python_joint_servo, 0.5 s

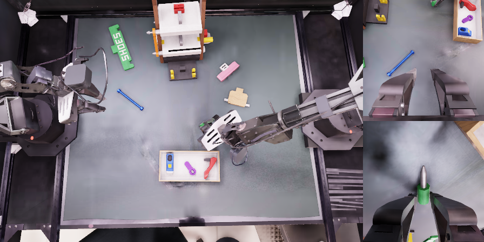R joints 13 17 33 -43 28 -80, -14 -49 18, 23 39 -89, -65 74 16, 16. L joints 18 -51 62 -16 45 17, 29 247 167, -5 -59 -80, -99 -7 12, 22. Camera -160 30 802, 21 0 -98, -2 -100 0
right.servo_j([0.220, 0.288, 0.569, -0.749, 0.484, -1.396])
right.gripper.move(0.016)
left.servo_j([0.311, -0.891, 1.079, -0.278, 0.785, 0.301])
left.gripper.move(0.022)

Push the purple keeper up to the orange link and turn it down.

right.gripper.move(0.000)
left.servo_j([-0.158, -0.655, 0.810, 0.082, 1.057, -0.215])
left.gripper.move(0.023)
